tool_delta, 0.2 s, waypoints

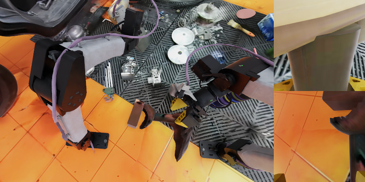R 131 415 42, -70 56 -45, 3 65 76, 66. L -61 427 485, -15 45 88, 88 -34 33, 40. Camera 563, -3 95 31, 100 3 0

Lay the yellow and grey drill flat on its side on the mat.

R500500500500500500501 L525516491500489483460
